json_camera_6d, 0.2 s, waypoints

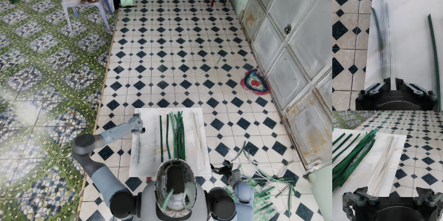R 349 348 1278, -24 -31 92, 96 -22 18, 103. L -201 177 1476, -1 31 95, 100 -5 3, 12. Camera 1385, 1 -54 -84
{"right": {"position": [0.349, 0.348, 1.278], "rotation": [-0.144, -0.924, -0.353, 0.959, -0.218, 0.180], "gripper": 0.103}, "left": {"position": [-0.201, 0.177, 1.476], "rotation": [-0.056, -0.949, 0.310, 0.998, -0.050, 0.026], "gripper": 0.012}}

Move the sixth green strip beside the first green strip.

{"right": {"position": [0.349, 0.348, 1.278], "rotation": [-0.144, -0.924, -0.353, 0.959, -0.218, 0.180], "gripper": 0.103}, "left": {"position": [-0.204, 0.180, 1.478], "rotation": [-0.050, -0.948, 0.313, 0.999, -0.043, 0.030], "gripper": 0.011}}
